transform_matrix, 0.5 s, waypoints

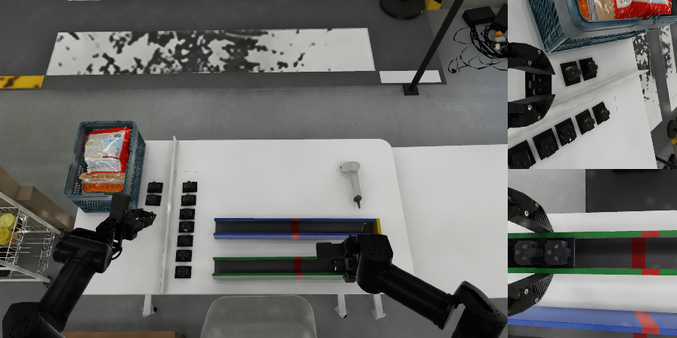R 351 -291 46, 0 0 -100, 100 -3 0, 62. L 550 381 81, 58 -20 -79, -34 -94 -1, 32. Camera 70 6 1362, 45 0 -90, -4 -100 -1
right matrix: 0.035 0.999 -0.003 0.351 0.999 -0.035 0.000 -0.291 0.000 -0.003 -1.000 0.046; gripper: 0.062
left matrix: 0.741 -0.339 0.580 0.550 -0.271 -0.941 -0.204 0.381 0.614 -0.006 -0.789 0.081; gripper: 0.032

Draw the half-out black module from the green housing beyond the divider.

right matrix: 0.044 0.999 0.005 0.351 0.999 -0.044 0.006 -0.290 0.006 0.004 -1.000 0.046; gripper: 0.021
left matrix: 0.781 -0.116 0.614 0.568 -0.092 -0.993 -0.071 0.378 0.618 -0.001 -0.786 0.047; gripper: 0.000
